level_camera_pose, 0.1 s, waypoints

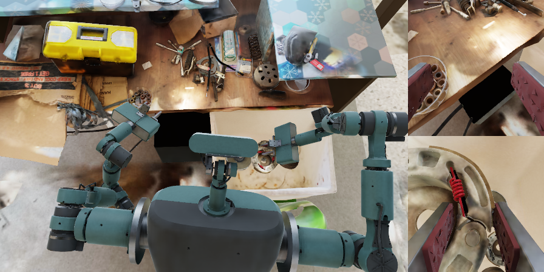R 269 1127 356, -61 79 3, 3 -1 100, 28. L -191 977 469, 38 58 72, 83 12 -54, 56. Camera 1100, 1 94 35, 100 -1 0
R567782339439579503503499600028 L452744367538558572583512446056

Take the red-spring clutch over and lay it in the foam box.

R574810335439579502502500600000 L440744371524555580591516462056
